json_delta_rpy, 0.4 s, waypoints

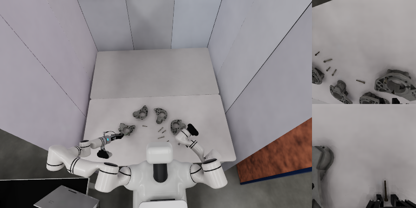R 282 -213 17, 12 -17 -98, -84 -54 -1, 20. L 326 270 143, 47 -48 -74, 26 88 -40, 19. Camera -110 17 1386, 48 -1 -88, -3 -100 -1

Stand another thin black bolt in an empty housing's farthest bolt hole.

{"right": {"position": {"x": -0.4, "y": -0.1, "z": -3.5}, "rotation": {"roll": -0.1, "pitch": 0.0, "yaw": 0.1}}, "left": {"grip": 0.31}}
